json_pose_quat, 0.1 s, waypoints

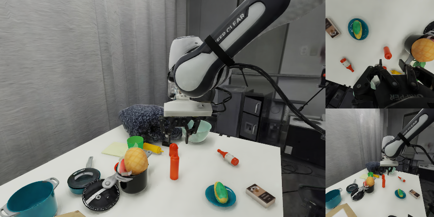R 629 -57 172, 8 -7 -99, 82 57 3, 58. Camera 368 447 487, 51 -80 -32, -84 -54 -1
{"arm": {"position": [0.629, -0.057, 0.172], "rotation": [0.053, 0.466, 0.883, -0.009], "gripper": 0.058}}

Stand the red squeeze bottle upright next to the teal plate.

{"arm": {"position": [0.640, -0.059, 0.137], "rotation": [0.040, 0.465, 0.884, -0.022]}}
